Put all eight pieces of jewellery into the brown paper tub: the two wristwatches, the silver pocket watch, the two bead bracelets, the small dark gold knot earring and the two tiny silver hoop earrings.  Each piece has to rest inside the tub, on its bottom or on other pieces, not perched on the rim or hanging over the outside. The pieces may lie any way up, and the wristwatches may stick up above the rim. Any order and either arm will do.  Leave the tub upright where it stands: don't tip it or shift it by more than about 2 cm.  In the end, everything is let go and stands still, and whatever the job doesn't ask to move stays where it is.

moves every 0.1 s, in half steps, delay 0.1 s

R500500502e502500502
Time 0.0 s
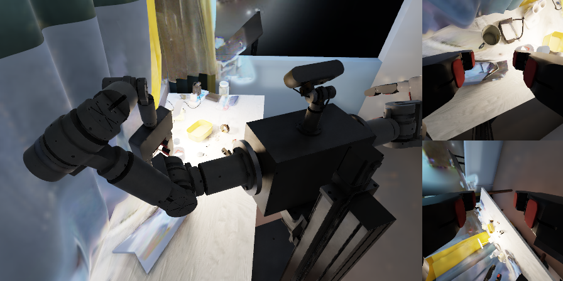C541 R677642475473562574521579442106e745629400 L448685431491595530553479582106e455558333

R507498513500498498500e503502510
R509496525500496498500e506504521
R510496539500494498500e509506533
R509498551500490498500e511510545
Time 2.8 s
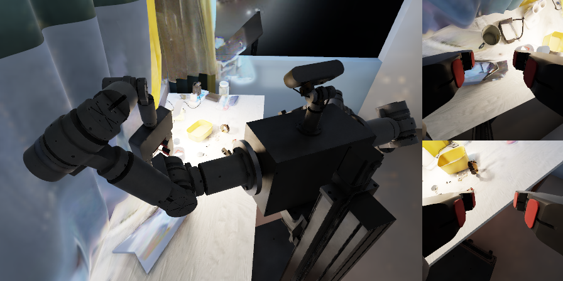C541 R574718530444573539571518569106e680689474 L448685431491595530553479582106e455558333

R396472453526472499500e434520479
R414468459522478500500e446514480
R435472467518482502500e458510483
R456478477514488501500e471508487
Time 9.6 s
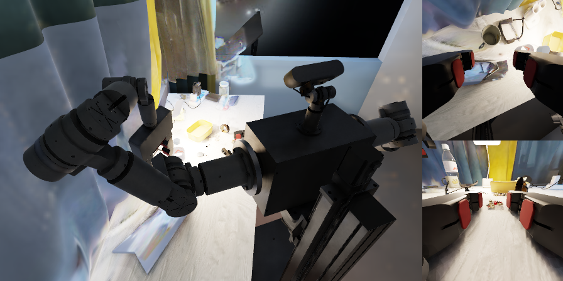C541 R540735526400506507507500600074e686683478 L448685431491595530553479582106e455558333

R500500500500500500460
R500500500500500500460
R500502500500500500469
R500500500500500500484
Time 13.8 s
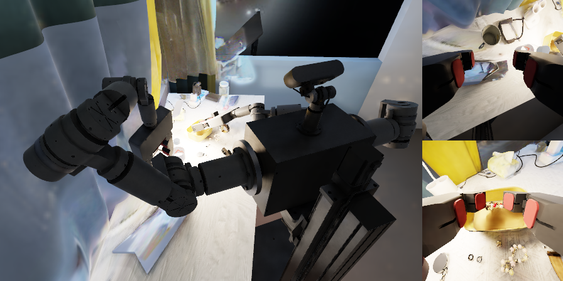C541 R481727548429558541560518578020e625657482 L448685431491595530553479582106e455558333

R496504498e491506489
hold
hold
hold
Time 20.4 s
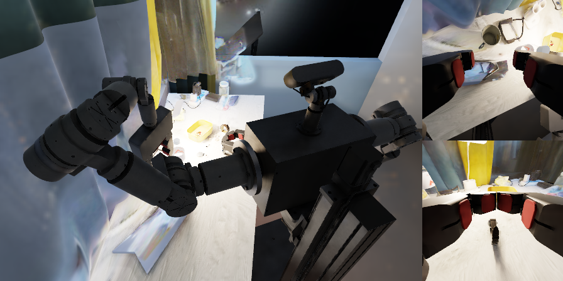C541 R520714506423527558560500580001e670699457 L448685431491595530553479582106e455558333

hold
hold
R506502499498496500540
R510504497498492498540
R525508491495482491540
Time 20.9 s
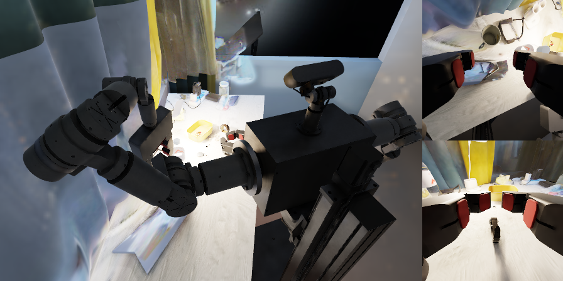C541 R521715505422529556558501581026e673698459 L448685431491595530553479582106e455558333

R534510485491474487540
R548514483490466481540
R557516478488458477533
R556524480490464479540
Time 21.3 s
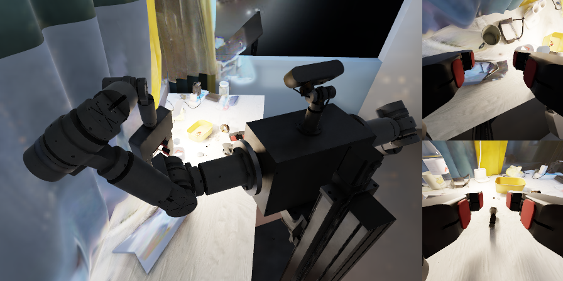C541 R528717501416541536539501592083e687687472 L448685431491595530553479582106e455558333

R550534479494472483510e564422537
R535530488497484492500e541464508
R521522492498496498507
R509512495
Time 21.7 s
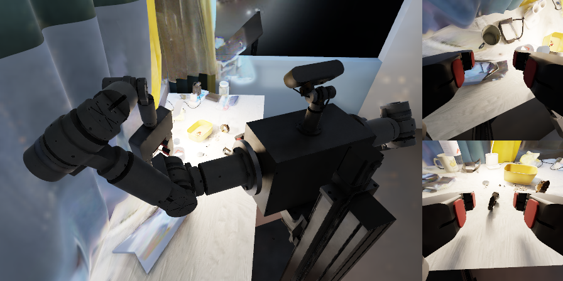C541 R538723498416550520524500597106e700672481 L448685431491595530553479582106e455558333

R502504498
hold
hold
R492508503
R485518506
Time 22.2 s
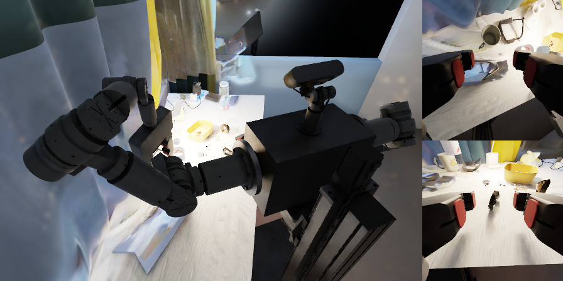C541 R537723498415549520523501597106e700673481 L448685431491595530553479582106e455558333

R487516505
R486514503
R481516506
R479518506
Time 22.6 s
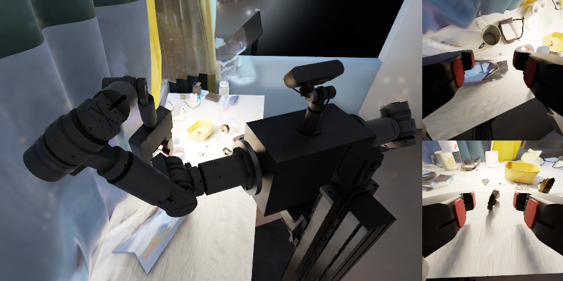C541 R534727499416550520523500597106e697675481 L448685431491595530553479582106e455558333

R479518506
R479518506
R486512503
R484508502
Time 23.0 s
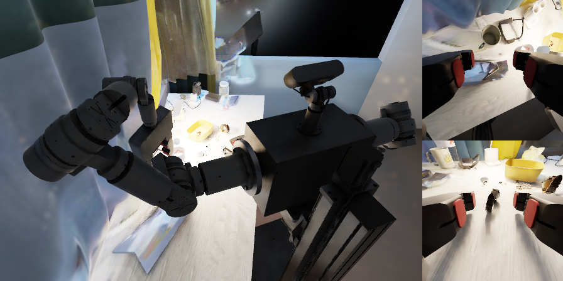C541 R531730500415550520523500597106e693677481 L448685431491595530553479582106e455558333

R477508506
R479506504
R490502499500498500460
R498500500500498500460
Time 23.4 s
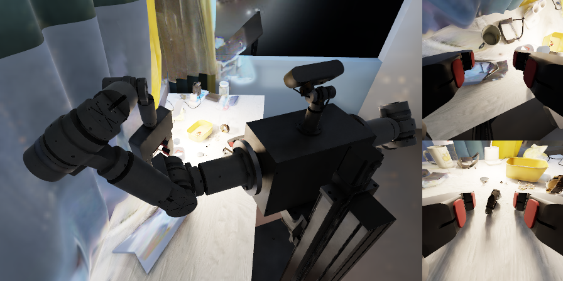C541 R527732501415550520523501597078e690678481 L448685431491595530553479582106e455558333

R500500500500500500460e501510492
R500500500500500500460e501512490
R500500498498500500491
R500500500500500500487
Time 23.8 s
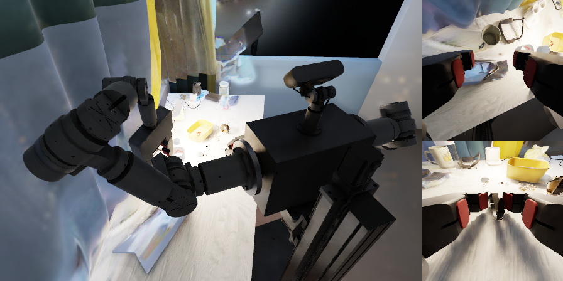C541 R527732500415550519522501597014e690678481 L448685431491595530553479582106e455558333

hold
hold
hold
R500494500
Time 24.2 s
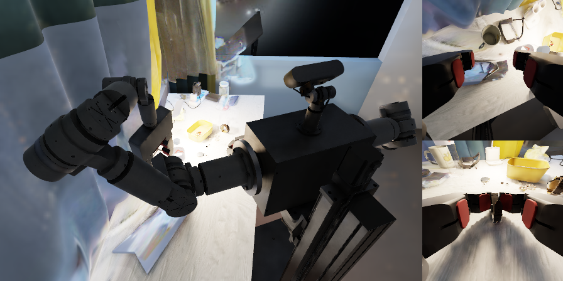C541 R527732500415550519522501598002e690678481 L448685431491595530553479582106e455558333

R500488500
R500474502
R498460502
R491450513
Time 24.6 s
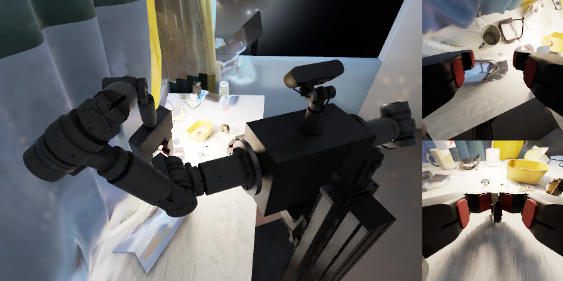C541 R527729500415550519522501598002e689676483 L448685431491595530553479582106e455558333

R482442522
R477448526
R475458526
R486478515e483496506
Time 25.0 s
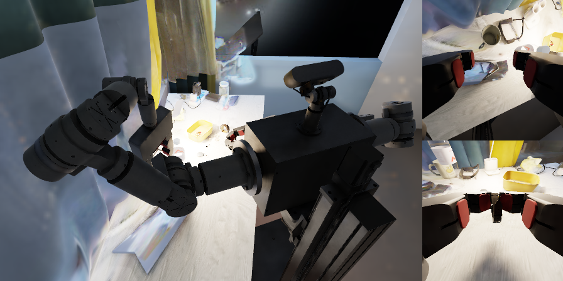C541 R523718505415550519522501597002e686670488 L448685431491595530553479582106e455558333

R495494506e494510495
hold
hold
hold
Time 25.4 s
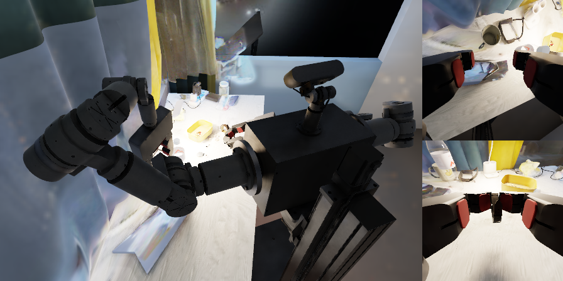C541 R522716506415550519522500597002e684670489 L448685431491595530553479582106e455558333

hold
R491500509498504502498
R480500518496508502498
R458502540494516501498
R437504560492522503498
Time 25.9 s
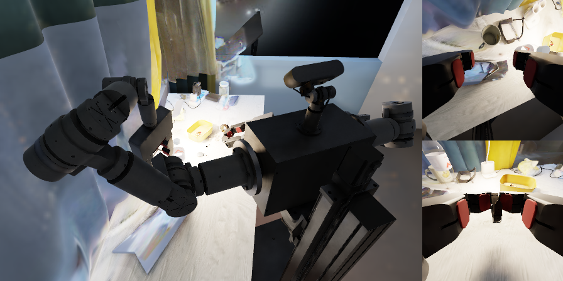C541 R519716510416550522527503596002e679671488 L448685431491595530553479582106e455558333

R422504572489526505498e400536479
R413504577489528505498e384532472
R410504575489530507498
R409502577489530507498
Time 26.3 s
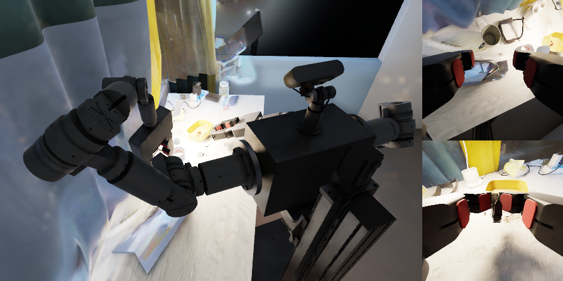C541 R501718528421549537548512587002e655676484 L448685431491595530553479582106e455558333

R411506577489528507498
R412508573491526507498
R428524553495516506498
R444540532498508504498
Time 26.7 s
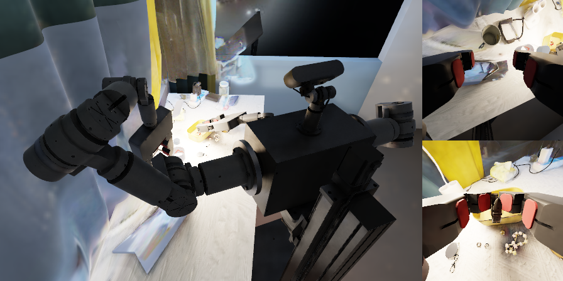C541 R486721542426549547561519577002e635674478 L448685431491595530553479582106e455558333

R466538521
R477526510
R488512501
R496502500
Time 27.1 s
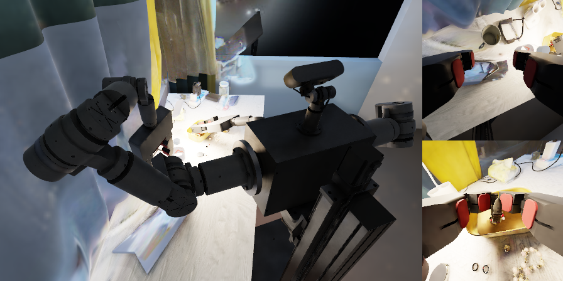C541 R479726547427548548563520575002e626672472 L448685431491595530553479582106e455558333

hold
hold
hold
R502500500500500500540
R500500500500500500540
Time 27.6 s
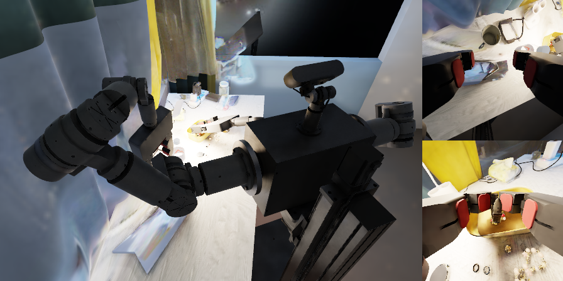C541 R478727547427548548563520575012e625671472 L448685431491595530553479582106e455558333

R500500500500500500529
hold
R504486496e512490519
R509472495500500500513e517486526
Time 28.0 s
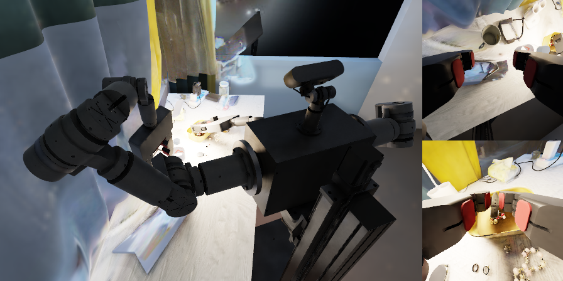C541 R479727547427548548563521575039e626671473 L448685431491595530553479582106e455558333

R526450483500498500506
R539436470
R545458438510494501540
R544484408518488502540
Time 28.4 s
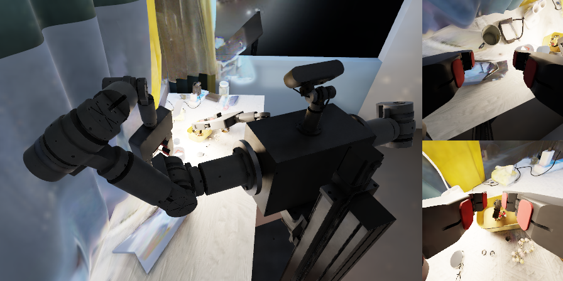C541 R484716541426547548561520576058e634672478 L448685431491595530553479582106e455558333

R544512388524486503540
R535522377526484505526
R533526379527484507508
R530526385527486509500
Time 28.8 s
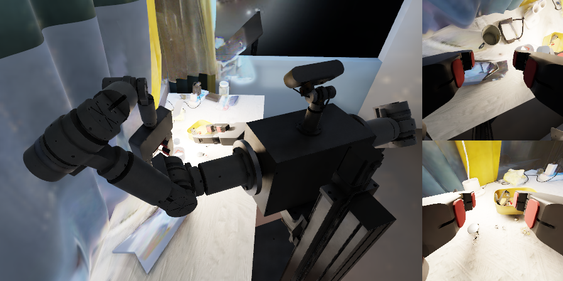C541 R492717516419536546552508585106e649687471 L448685431491595530553479582106e455558333

R521534416523492514500
R513534451518496522500
R508540459516496522500e532540421
R508540467516498520500e509520453
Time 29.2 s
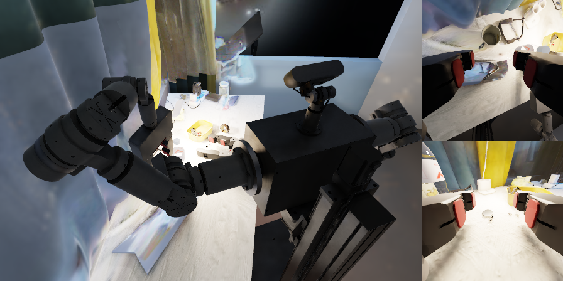C541 R496724501413519546548502588106e660699456 L448685431491595530553479582106e455558333

R503526474510498515500
R502512484509498511500
R501502494506500505500
hold
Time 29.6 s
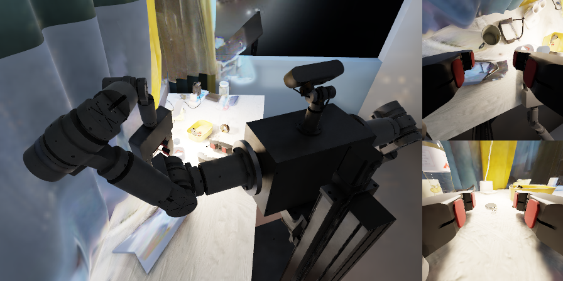C541 R497730498412507547547501588106e660701451 L448685431491595530553479582106e455558333

hold
hold
hold
R492504501500500500464
R482508502500500500464
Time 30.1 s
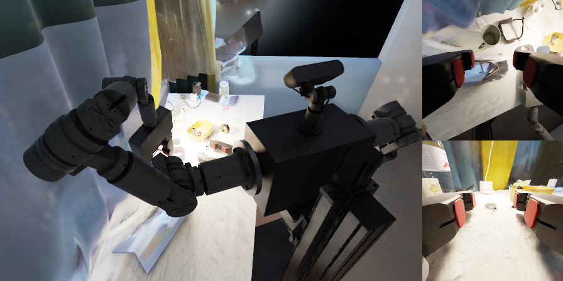C541 R497730497412507547547500588057e658701451 L448685431491595530553479582106e455558333

R468514503500500502513
R457520506500500502506
R465518504
R480514502500500500515
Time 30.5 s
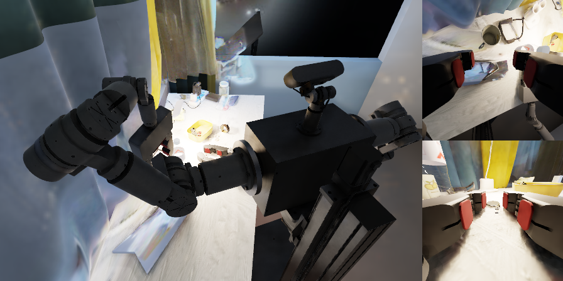C541 R489734498412507547547501588076e651699451 L448685431491595530553479582106e455558333

R492512499
R498508500
R500510500500500500512
R500510500
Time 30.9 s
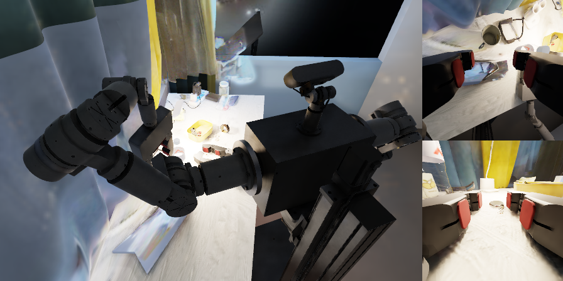C541 R488735499412506547548500588066e648698451 L448685431491595530553479582106e455558333

R500506498500500500510
hold
R500504500
hold
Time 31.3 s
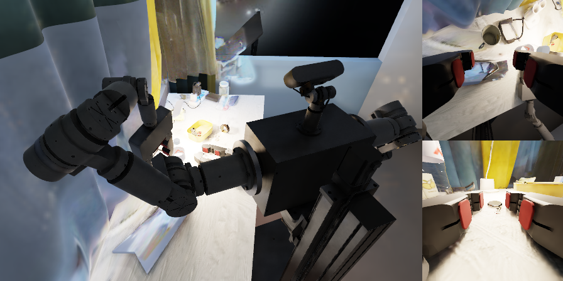C541 R488735499412505548548500588069e647698451 L448685431491595530553479582106e455558333

R500504500
R500504500
R500504498
R500504498
hold
R500500500
R500496500
R502500498498500500460
R502502500498500500460
R500502500500500498470
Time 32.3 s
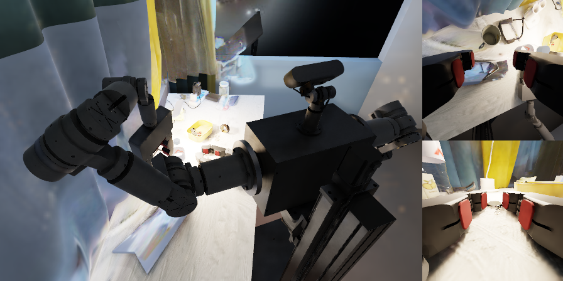C541 R488735499412506547547501588031e647698451 L448685431491595530553479582106e455558333

R500500500500500500492
hold
hold
hold
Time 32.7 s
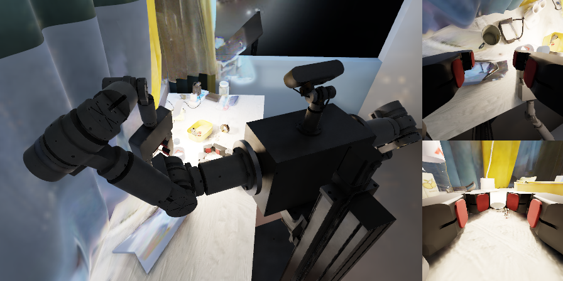C541 R488735499412506547547501588007e648698451 L448685431491595530553479582106e455558333

R500496500
R500490500
R500470500
R500454500500500498497
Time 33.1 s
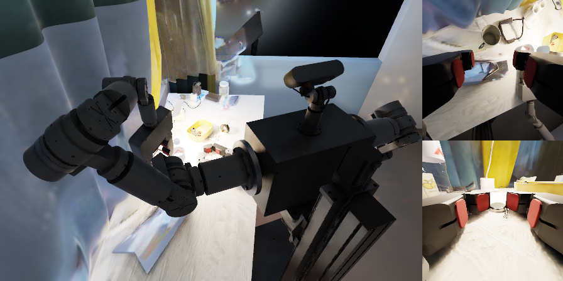C541 R488734499412507547547500588007e649699451 L448685431491595530553479582106e455558333

R499454508495500491497
R501460514492500485497
R502466518488500481497
R500474518484500478497e490490521
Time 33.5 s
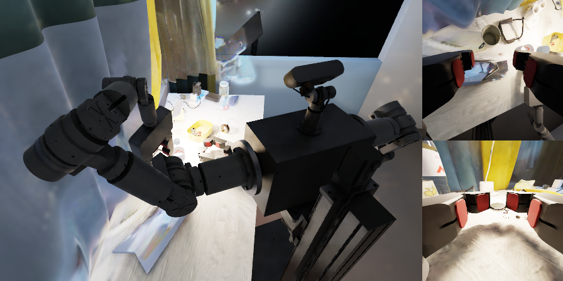C541 R488725501413515547547499588007e653700451 L448685431491595530553479582106e455558333

R496476516482500476497e474470560
R498478518485500474497
R501480514486500478497
R501482512490500483497
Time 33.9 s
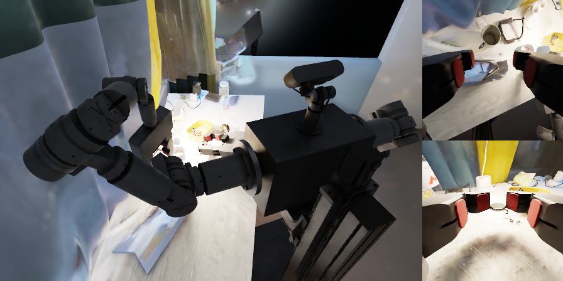C541 R488720505417535544547501588007e648695459 L448685431491595530553479582106e455558333

R499490508495500491497
R500498502e497490514
hold
hold
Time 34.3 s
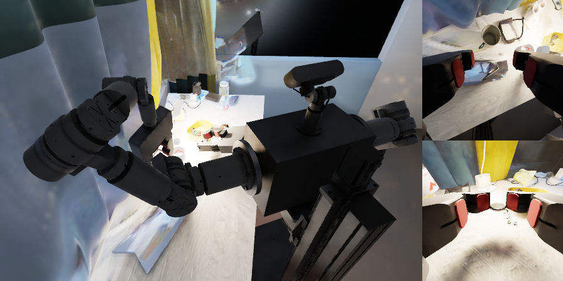C541 R488718506419540543547501588007e644690465 L448685431491595530553479582106e455558333

hold
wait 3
R499498512496502500497
R499496524494506501497
R499494548488514501497
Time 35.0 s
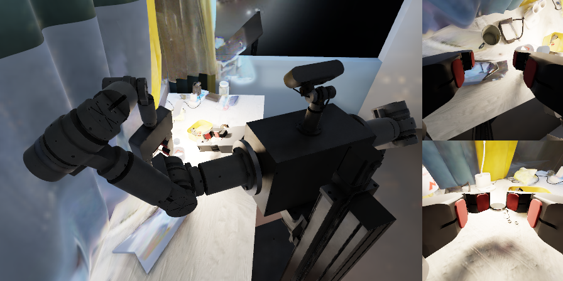C541 R488717507420541543548502588007e643689466 L448685431491595530553479582106e455558333

R498492572482520502497
R496484594477526504497
R497486602476530503497e447444529
R497484608475532505497e444432532
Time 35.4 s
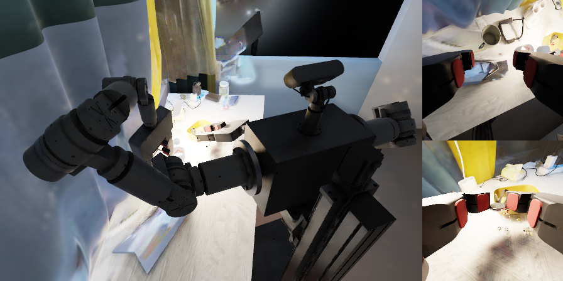C541 R488716524427547549562515577007e635683468 L448685431491595530553479582106e455558333

R497484606475532507497
R492492596477528506497
R487500583481524506497
R480520558489514505497
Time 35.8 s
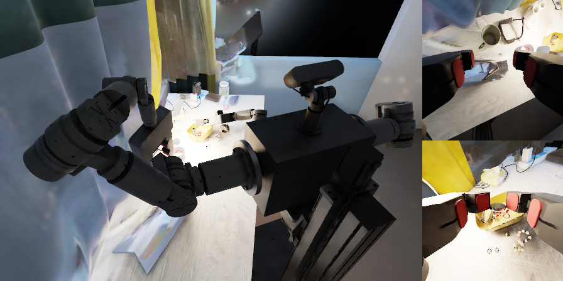C541 R487715546437553557576529558007e624670472 L448685431491595530553479582106e455558333

R474538535496506502497e473446509
R480534522
R487524509
R493512505
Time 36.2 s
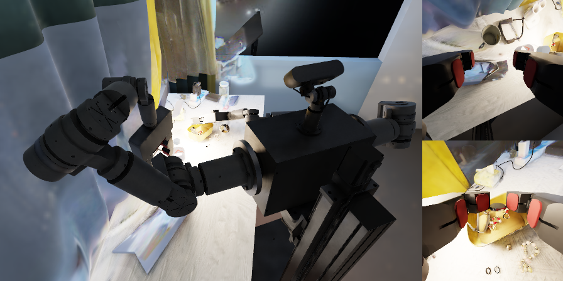C541 R483720554439554558578532554007e617660473 L448685431491595530553479582106e455558333

hold
hold
hold
hold
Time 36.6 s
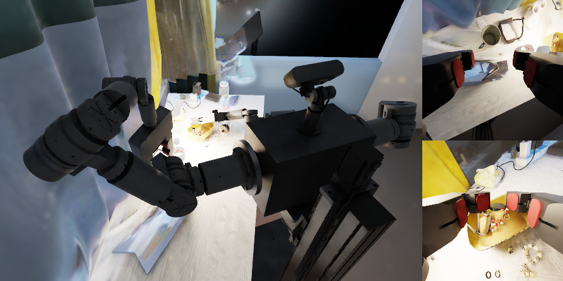C541 R482721554439554558578531554007e617659473 L448685431491595530553479582106e455558333

R503494494500498500497
R505488488
R507492491505482492497
R505498490511466487497
R505502486514462485497
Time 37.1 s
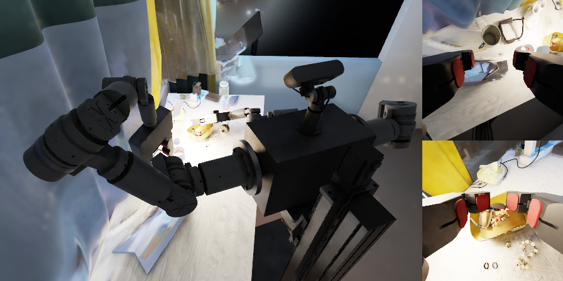C541 R483721551435555553574527562007e622659477 L448685431491595530553479582106e455558333

R509504489514460485497
R507508489513464487497
R507514489511468491497e527508513
R505518486511470491497e519512506
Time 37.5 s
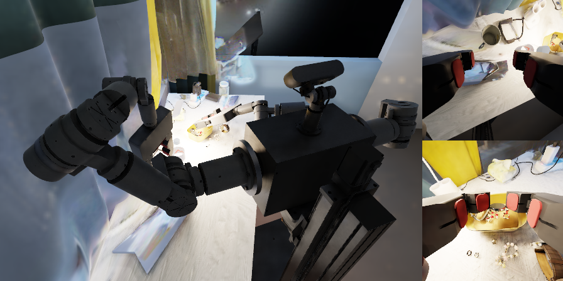C541 R485721549428557540556513582007e630656485 L448685431491595530553479582106e455558333

R503518486511472491497
R503516486509476493497
R505512490508480497497
R502506496504490498497
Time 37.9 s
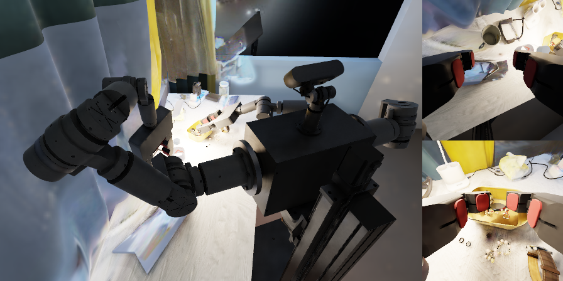C541 R485725545424558529537503593007e633656487 L448685431491595530553479582106e455558333

Re500490504
hold
hold
hold
